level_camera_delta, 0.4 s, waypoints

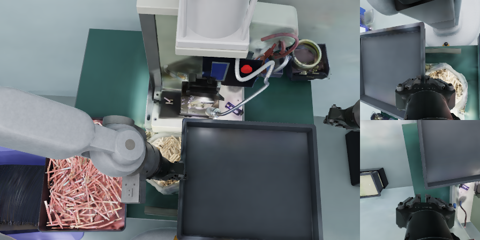R 360 809 288, -3 97 25, -97 -8 22, 14. L 10 879 167, 43 90 -1, -90 43 5, 11. Camera 1009, 0 94 34, 100 0 0

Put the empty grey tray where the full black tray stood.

R500500500500500500499 L655510498499498501489
